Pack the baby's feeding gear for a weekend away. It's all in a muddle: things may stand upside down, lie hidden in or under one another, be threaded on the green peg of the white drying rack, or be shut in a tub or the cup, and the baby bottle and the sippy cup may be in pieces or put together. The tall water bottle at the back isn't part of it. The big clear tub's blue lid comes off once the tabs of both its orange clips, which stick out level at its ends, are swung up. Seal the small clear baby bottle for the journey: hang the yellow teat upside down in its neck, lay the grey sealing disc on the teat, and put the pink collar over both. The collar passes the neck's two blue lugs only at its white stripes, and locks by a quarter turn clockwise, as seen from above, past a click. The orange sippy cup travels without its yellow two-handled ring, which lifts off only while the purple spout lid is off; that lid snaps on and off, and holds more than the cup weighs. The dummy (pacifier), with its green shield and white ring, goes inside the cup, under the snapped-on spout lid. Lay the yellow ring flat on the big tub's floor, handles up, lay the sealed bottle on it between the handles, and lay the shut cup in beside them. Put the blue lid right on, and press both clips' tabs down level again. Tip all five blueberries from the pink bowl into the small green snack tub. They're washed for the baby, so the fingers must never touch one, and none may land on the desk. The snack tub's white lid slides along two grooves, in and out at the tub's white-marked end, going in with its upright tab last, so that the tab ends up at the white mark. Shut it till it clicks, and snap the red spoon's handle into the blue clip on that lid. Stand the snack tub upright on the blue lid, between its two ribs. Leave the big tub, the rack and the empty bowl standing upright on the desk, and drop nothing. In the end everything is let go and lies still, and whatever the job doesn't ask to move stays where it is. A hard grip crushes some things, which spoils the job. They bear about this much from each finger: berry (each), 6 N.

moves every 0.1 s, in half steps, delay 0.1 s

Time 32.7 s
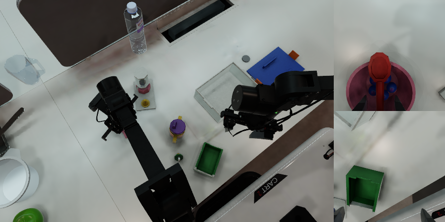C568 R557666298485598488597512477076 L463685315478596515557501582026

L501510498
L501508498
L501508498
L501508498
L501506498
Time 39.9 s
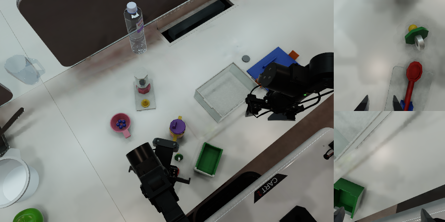C568 R573663310480598494598519491076 L497681274505597524598499481024

L404484594509430504505
L407484591512432504505
L410484586512434504500
L416484581514438505500
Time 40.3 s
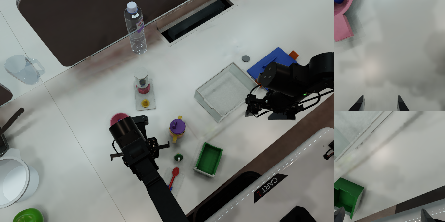C568 R573663310480598494598519491076 L482680292494596527598500522032

L419484577514442505500
L445486547511462505500
L473488518507482505500
L488488504503492502500
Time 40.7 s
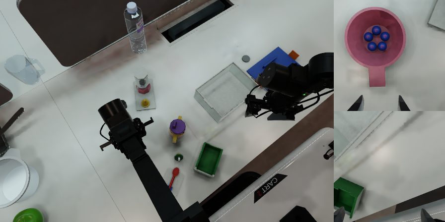C568 R573663310480598493598519492076 L471680303486595528588499548033

L488488504502496504500
L488488504502496504500
L489488502
L492492501
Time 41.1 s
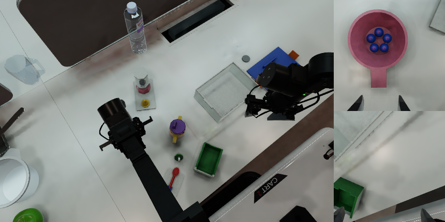C568 R573663310480598493598519492076 L471679303485595529587499549033

L494494501
L496494502
L499496502
L499498502
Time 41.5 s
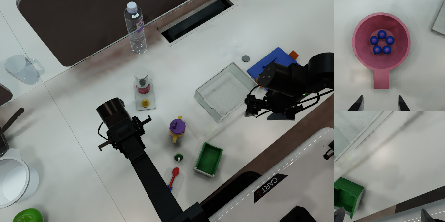C568 R573663310480598493598519492076 L470679303484594529587500550033

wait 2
L497522505
L493546507
L493556507
L494550505
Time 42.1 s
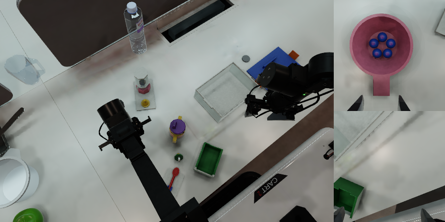C568 R573663310480598493598519492076 L469683304483594529586500550033

L494536508
L495534507
L498522503
L499512502
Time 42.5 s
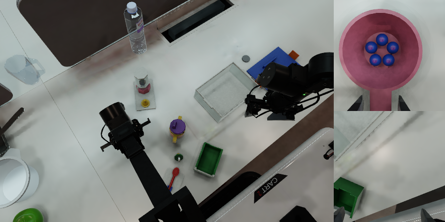C568 R573663310480598493598519492076 L468689305483594529586500551033

L500506500
L500506500
L500506500
L500506500
L503504500
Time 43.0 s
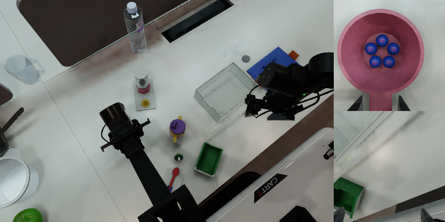C568 R573663310480598493598519492076 L468690305483594529586500551033

L502502501
hold
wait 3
L500500500502500501475
L500500500502500501475
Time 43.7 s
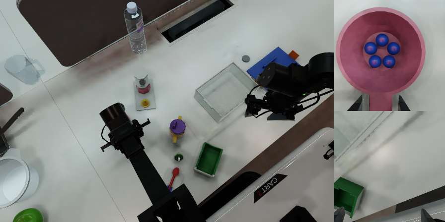C568 R573663310480598493598519492076 L468691305483594529586500551028

L500500500500500500485
L501498498500500500489
L501498498500500500489
L501500498500500500489
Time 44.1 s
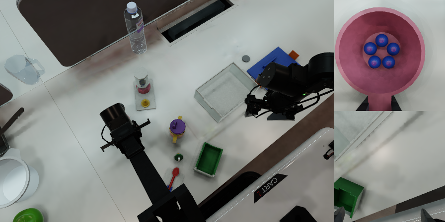C568 R573663310480598493598519492076 L468691305483594529586500551020

L501460498
L501422498
L517402500503522500490
L536410498504544501490
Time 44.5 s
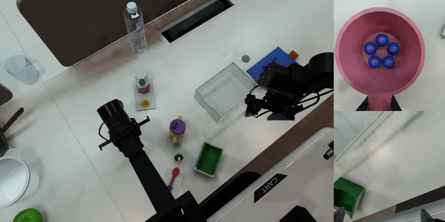C568 R573663310480598493598519492076 L468682305483594530587500549020

L556440497503566500490
L560456498504576501490
L563466500506582502490
L565468502508582503490
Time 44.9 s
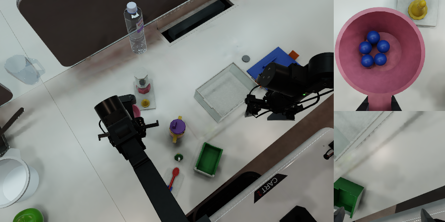C568 R573663310480598493598519492076 L477671304496593536599499514020

L564474503508582503490
L564476503509582504490
L563482500509582504490
L563484500508584506490
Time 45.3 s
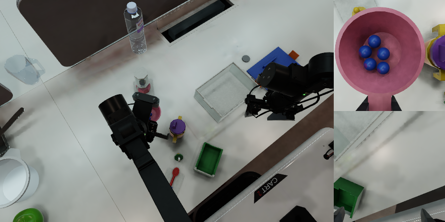C568 R573663310480598493598519492076 L488667304513592537594501465020

L563486500510584507490
L566492500509582504490
L566498497508582503490
L566500497509582504490
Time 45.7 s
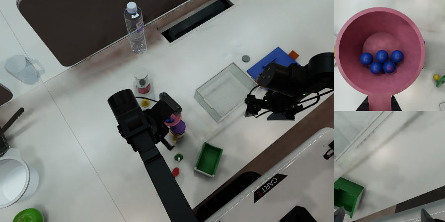C568 R573663310480598493598519492076 L498665305527591532564508424020

L564502496508582506490
L564502496509582504490
L564504496509580504490
L565506494508580506490
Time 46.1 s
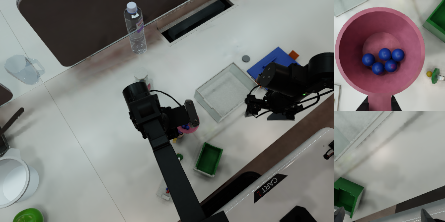C568 R573663310480598493598519492076 L509665304535591520519514403020

L565508494510580507490
L561512494509580509490
L558518494508578510490
L557522491508578510490
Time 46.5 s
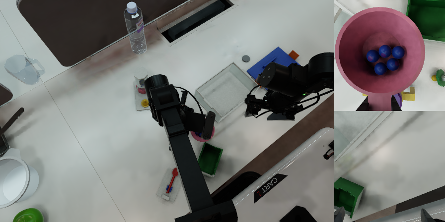C568 R573663310480598493598519492076 L521666304537592508469520407020

L557526491509578511490
L556528493511578512490
L558532494511578512490
L558534494510578514490
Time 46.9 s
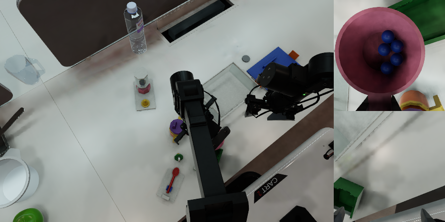C568 R573663310480598493598519492076 L532671304531595498428522435020

L535522495506550509490
L512510496500522503490
L498504496
L498504496
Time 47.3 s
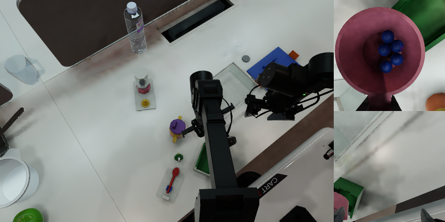C568 R573663310480598493598519492076 L538674303525597494411520458020

L500502497
L501502496
hold
hold
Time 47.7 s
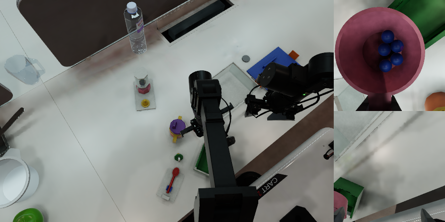C568 R573663310480598493598519492076 L538674304525597494411520458020

hold
hold
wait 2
L500500497519500491490
L499498494537500482490
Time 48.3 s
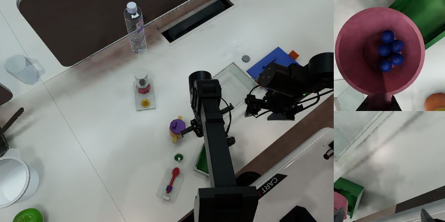C568 R573663310480598493598519492076 L538675303525597494411521459020

L496486502551500480490
L499482512557500479490
L499484509553500481490
L499484509550500481490
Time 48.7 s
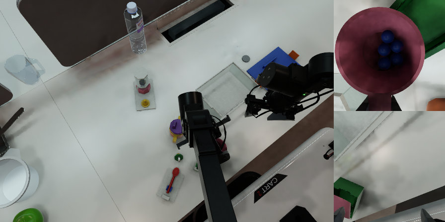C568 R573663310480598493598519492076 L537675299537591518416541465020

L499482509546502483490
L498480506543502484490
L498480503540502484490
L497480505539502486490
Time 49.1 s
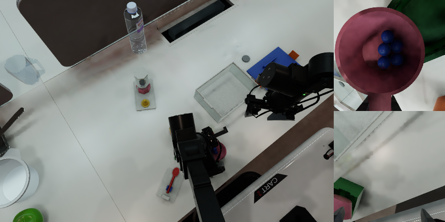C568 R573663310480598493598519492076 L536674297546579539421557478020

L497482505536502486490
L498482503535500488490
L499482502532500489490
L498482503531502490490
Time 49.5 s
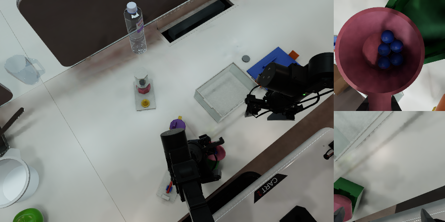C568 R573663310480598493598519492076 L535673296552567553426566489020

L496482502530502489490
L496482499530502489490
L497480498531502490490
L497480498531502490490
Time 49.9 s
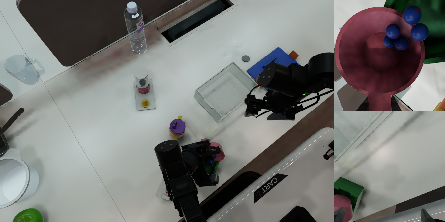C568 R573663310480598493598519492076 L534672294556555562431572499020

L497480498531502490490
L495480497532500489490
L493478495534500487490
L493476495535502488490
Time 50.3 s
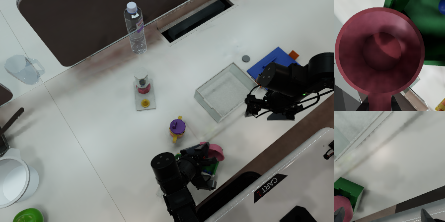C568 R573663310480598493598519492076 L534672292559540570436576511020

L496478499525502493490
L500482503514502498490
L499488504507500500490
L500492503
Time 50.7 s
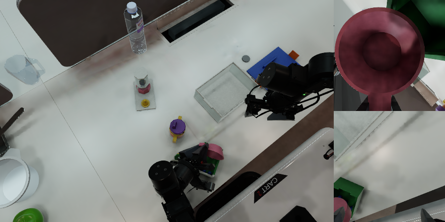C568 R573663310480598493598519492076 L533670291561529574439577520020

L500492503
L500492503
L500494503
L500496500
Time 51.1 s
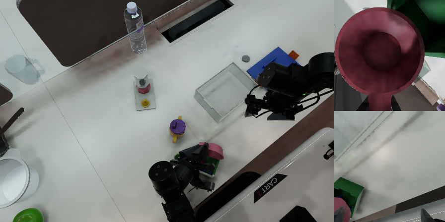C568 R573663310480598493598519492076 L533669291560528574439576520020

hold
hold
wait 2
L506502516472500512490
L513502531445500523490
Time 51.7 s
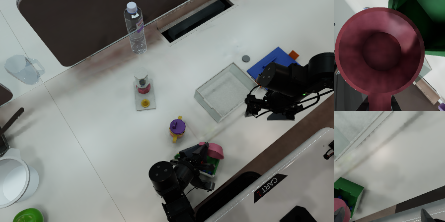C568 R573663310480598493598519492076 L533668292561530574438576520020

L514514532427498532490
L513532519418498533490
L509538511417496535490
L507534507419496536490
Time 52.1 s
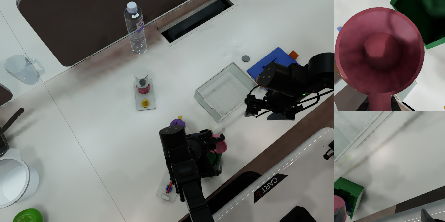C568 R573663310480598493598519492076 L536668301552566554425566491020

L485522494428478523490
L463506484437460510490
L442488479452440498490
L434480476464428492490
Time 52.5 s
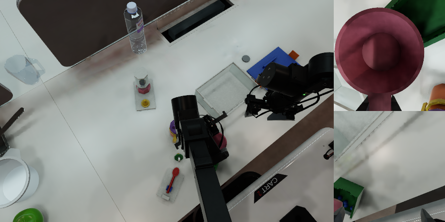C568 R573663310480598493598519492076 L533669302538588529424548457020

L428478477471422489490
L429474479476422488490
L429478479478422487490
L429482479479422485490
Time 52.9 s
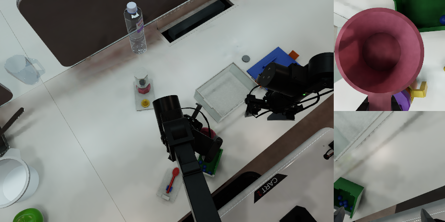C568 R573663310480598493598519492076 L521665300531590531457542420020

L429488479479420485490
L431492481482420485490
L431496481482422485490
L429496482484422484490
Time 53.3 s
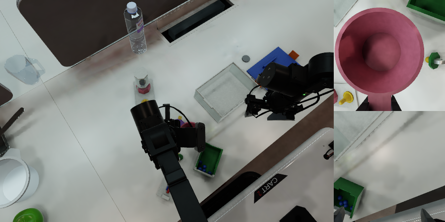C568 R573663310480598493598519492076 L507663297523591535506534406020

L429500482484420484490
L429508482484420484490
L428514484486420485490
L428518484487422484490
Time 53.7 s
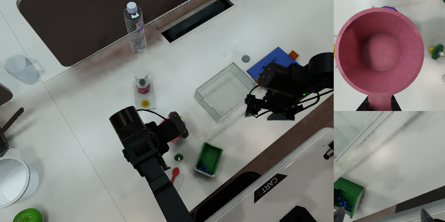C568 R573663310480598493598519492076 L494663295515592536553523419020

L427528485489422485490
L425536484490420483490
L425550484492420484490
L427560483492420484490
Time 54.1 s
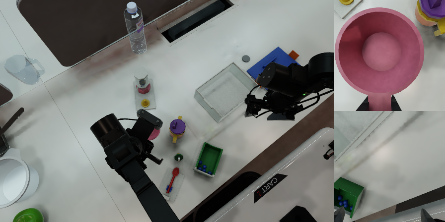C568 R573663310480598493598519492076 L481669292507593536588511454020

L427568485493420485490
L426568487495420487490
L446566489497444490490
L467562494498468496490
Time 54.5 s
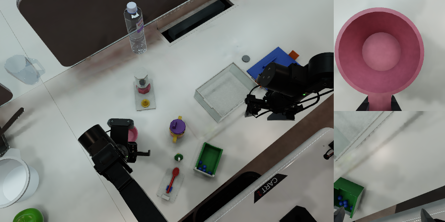C568 R573663310480598493598519492076 L469682290500594534600500500020

L485548497498486499490
L491536499498494503490
L492518497
L492508497
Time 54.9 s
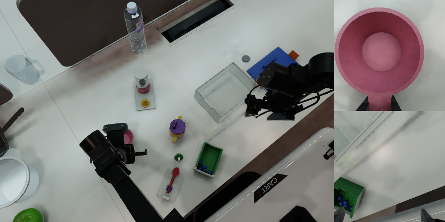C568 R573663310480598493598519492076 L467690290499594534600498510020

L495502497
L496502495
L496502495
L496502495
L496502495
L498502496
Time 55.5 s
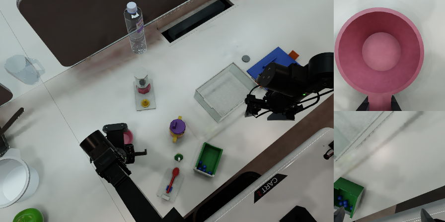C568 R573663310480598493598519492076 L466691290498594534600499510020

L498502496
hold
hold
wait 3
L501502498500500500514
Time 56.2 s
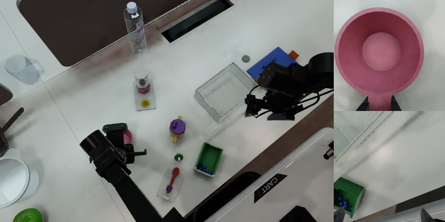C568 R573663310480598493598519492076 L466691290497594534600499510020

L501502498500500500510
L501500498501500498507
L502498504
L502496504
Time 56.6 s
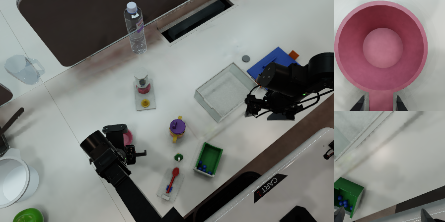C568 R573663310480598493598519492076 L466691289497595532599500511029

L502498504
R471504499506472509500 L504464498
R442508499512446518500 L507430490
R423508498517430524500 L547430496524506500500
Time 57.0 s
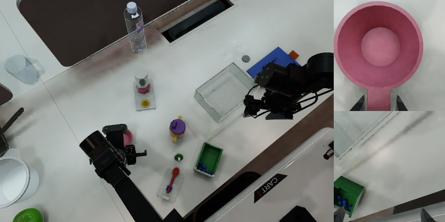C568 R570664310478597493598522501076 L466688288498594533599499511029

R420506495519426525500 L589456506544514499500
R420504495520424527500 L612478518556522497500
R420504495523424526500 L611476529563526500500
R420504495526426528495 L606474530563526500500
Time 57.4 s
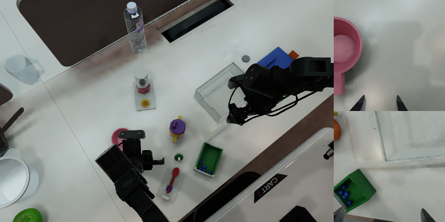C568 R556666310468594492583532545076 L483681287503583555600496500029

R420504495526428528495 L603474531562528499500
R420502495528428530500 L597474529557530499500
R420502495530428531500 L594472527553532501500
R420502493530428531500 L555474519535520503500
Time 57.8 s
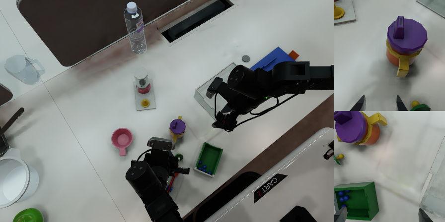C568 R542668310457590490549533581071 L504680290517560578598497481029

R419500494531428532500 L518480513519508504500
R420500493534430531500 L499486509508500503500
R420498493536432532500 L499494504
R420500493537434534500 L499494504
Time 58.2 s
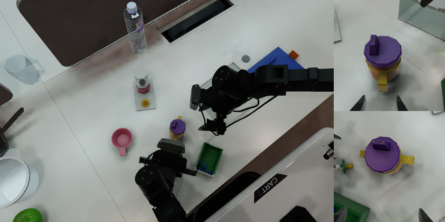C568 R528670310447584486506520598071 L508678292522551583597500475029

R421498491537434534500 L499494504
R448496490523456523500 L498496503
R477492491511478512500 L499496502
R491490491503492507500
